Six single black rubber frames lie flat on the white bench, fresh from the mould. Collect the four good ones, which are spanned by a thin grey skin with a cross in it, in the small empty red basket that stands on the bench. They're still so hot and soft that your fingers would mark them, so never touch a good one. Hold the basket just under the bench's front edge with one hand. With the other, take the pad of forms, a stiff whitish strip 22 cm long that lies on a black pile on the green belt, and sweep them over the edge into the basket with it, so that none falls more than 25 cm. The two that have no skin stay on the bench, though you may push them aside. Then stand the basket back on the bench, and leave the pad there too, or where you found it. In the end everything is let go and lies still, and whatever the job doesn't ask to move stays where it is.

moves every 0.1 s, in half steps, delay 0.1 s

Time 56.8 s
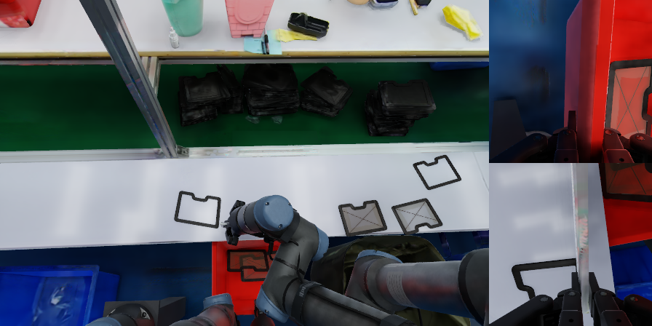C568 R493718286466594506482500402009 L520760227496590543492457590015

hold
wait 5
R506500506
R519500525500508500492
R540500550500516500492
R565502577500526500492
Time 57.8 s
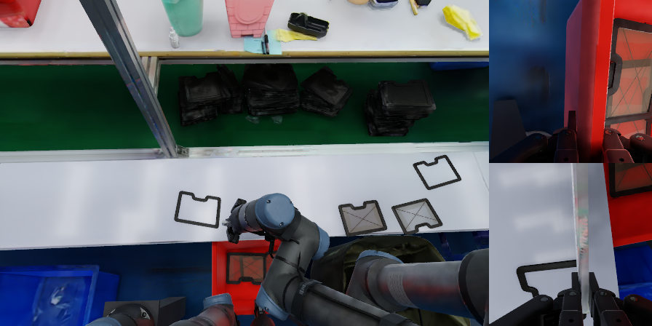C568 R495718288466594507479500402009 L520760227496590543492457590015

R590502596500532500492
R615504611500540502492
R639504616500546502492
R665504618500550500492
R687504611500554500492
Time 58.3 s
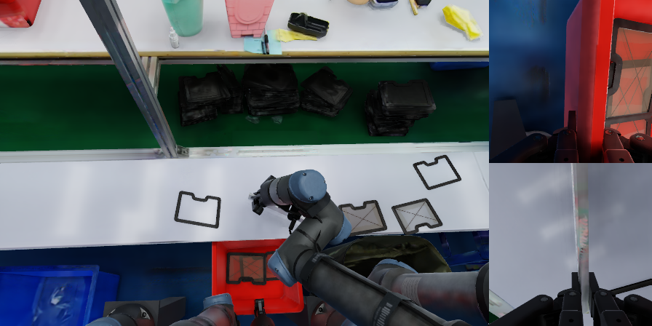C568 R519719312469593517451500413009 L520760227496590543492457590015

R708506600500556500492
R722506582500558502492
R733506563500558500492
R738506539500558500492
R735506517502556500492
